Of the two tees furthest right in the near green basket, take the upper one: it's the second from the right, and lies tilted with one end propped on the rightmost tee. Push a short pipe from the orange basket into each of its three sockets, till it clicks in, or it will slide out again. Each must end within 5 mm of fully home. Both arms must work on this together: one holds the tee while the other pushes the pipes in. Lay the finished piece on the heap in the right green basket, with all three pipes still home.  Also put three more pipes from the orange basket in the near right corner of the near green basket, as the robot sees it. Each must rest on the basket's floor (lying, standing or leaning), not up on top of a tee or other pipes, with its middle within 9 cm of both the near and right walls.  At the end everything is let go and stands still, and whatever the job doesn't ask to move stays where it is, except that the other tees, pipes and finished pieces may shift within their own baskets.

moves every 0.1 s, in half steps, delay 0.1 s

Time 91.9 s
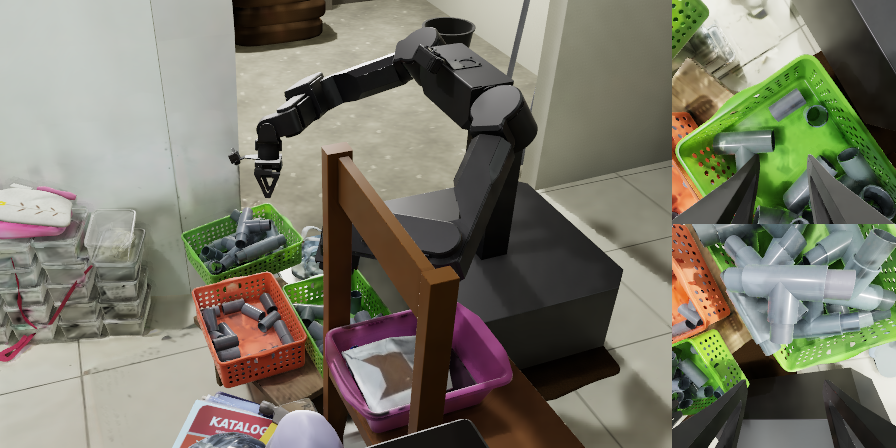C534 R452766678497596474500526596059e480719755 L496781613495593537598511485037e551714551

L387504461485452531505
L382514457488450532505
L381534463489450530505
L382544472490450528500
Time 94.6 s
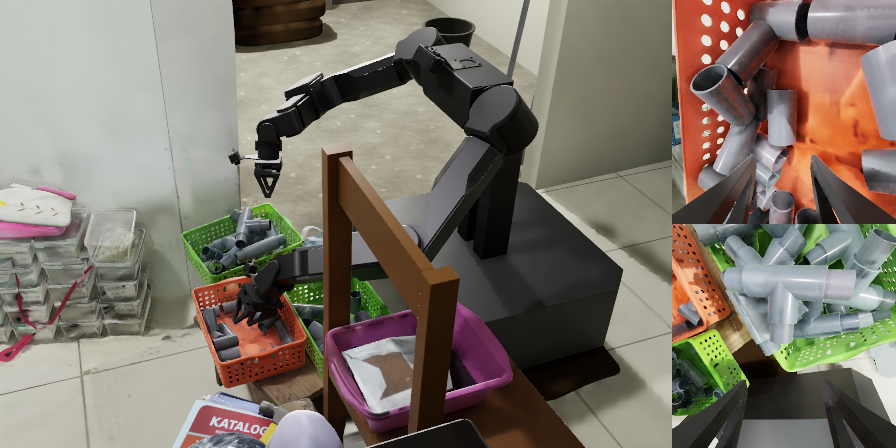C534 R452766678497596474500526596059e480719755 L440806592442580487567557547042e532732577

L455530488509492486491
L454528479505490491495
L465526474499492497500
L486526469497494497500
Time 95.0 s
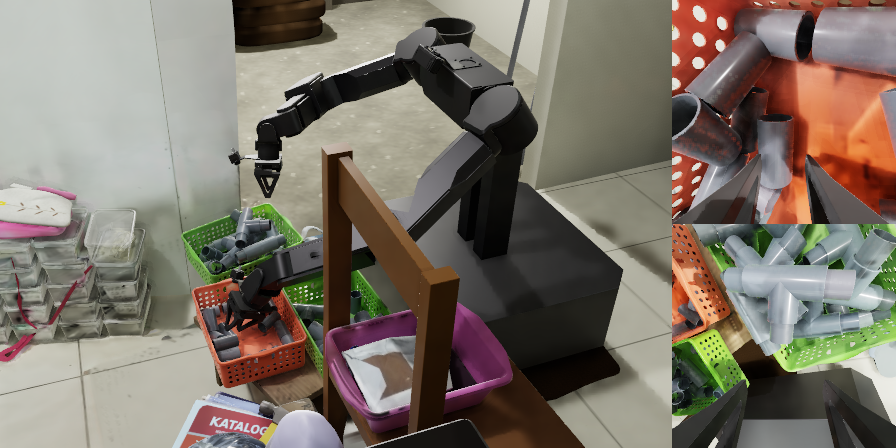C534 R452766678497596474500526596059e480719755 L432812594445583492569550552034e523730587

L497520467495494496500
L500508477497496497500
L502502484
L500498487
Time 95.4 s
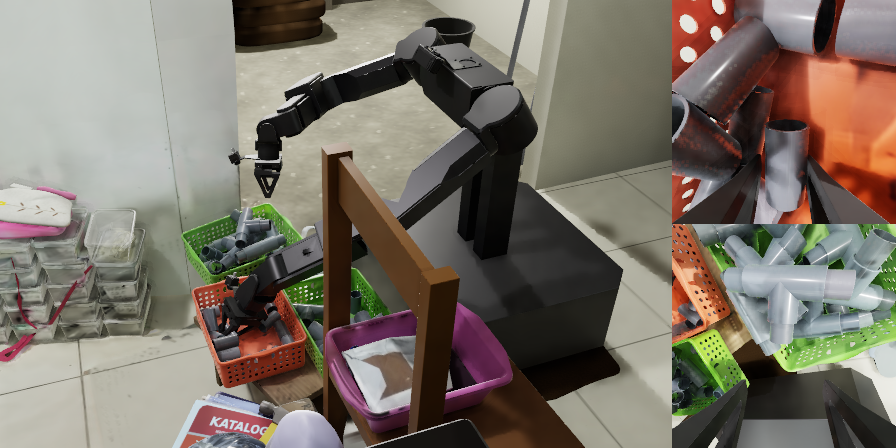C534 R452766678497596474500526596059e480719755 L430815592446584491569550552034e518728594

L500498487
L500498487
L500498487
L502500488
L500498487
L502498488497498501465
L502498488497498501465
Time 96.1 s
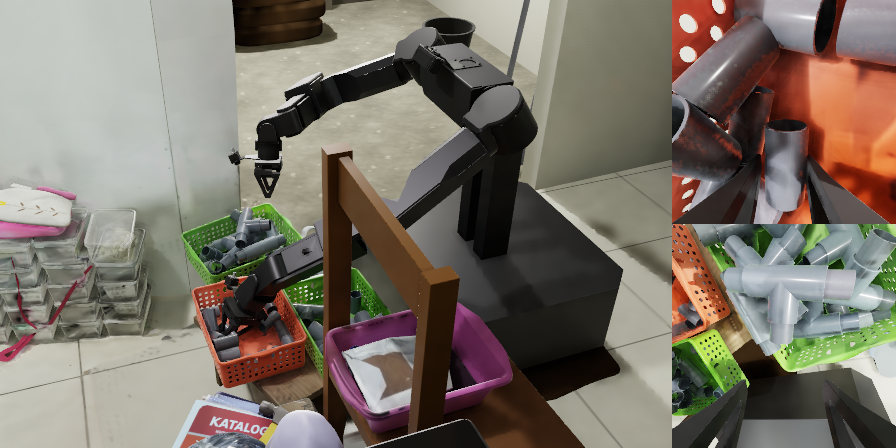C534 R452766678497596474500526596059e480719755 L430815592447584490569550552031e517727594

L501500496500500500472
L501500498502500501472
L501500496500500500472
hold
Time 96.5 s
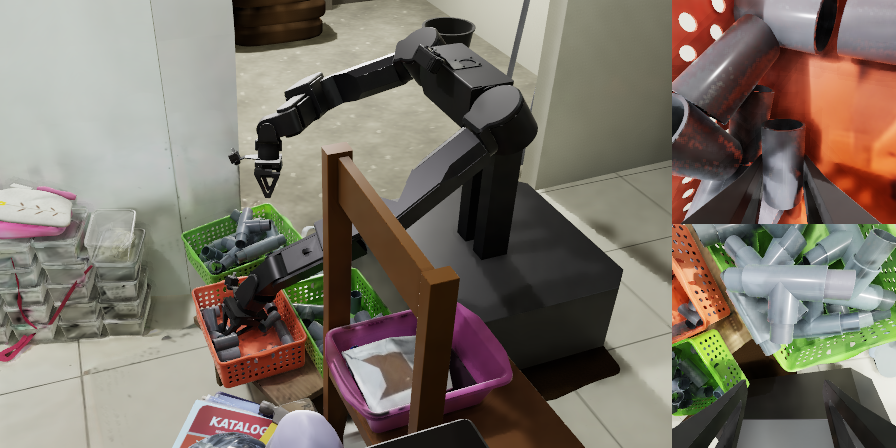C534 R452766678497596474500526596059e480719755 L430815592447584490569550552028e518727594

L501500496
hold
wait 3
L515486499
L530474498501502496490
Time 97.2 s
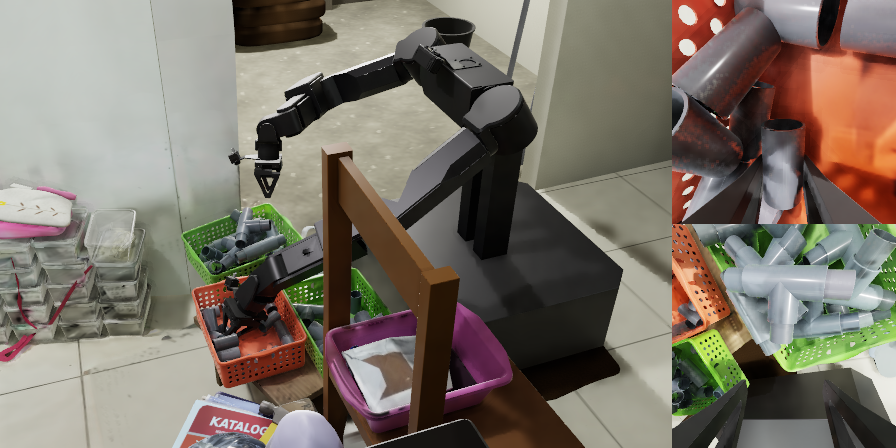C534 R452766678497596474500526596059e480719755 L431814591447584488569550552028e519727592

L555434507508512484490
L566394522507518470490
L572372543510528467490
L578374556513534460490
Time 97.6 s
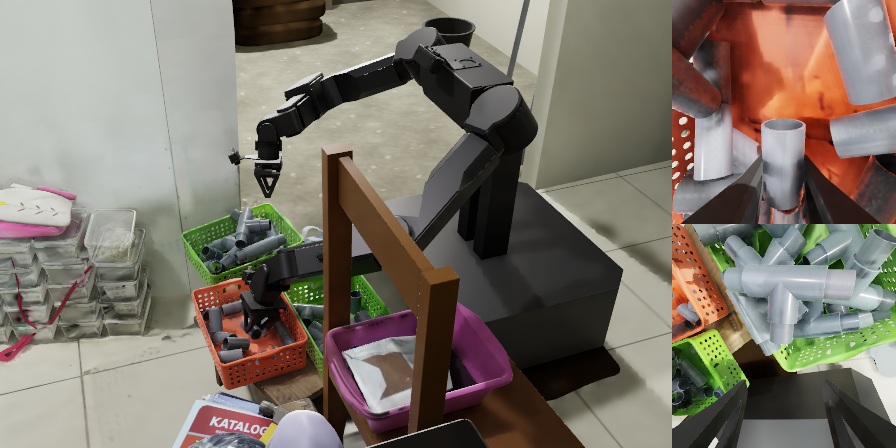C534 R452766678497596474500526596059e480719755 L449806590468594492582532547028e530727575

L587392553509534457490
L595408549508532454490
L608430548507528458490
L614446531500524464490
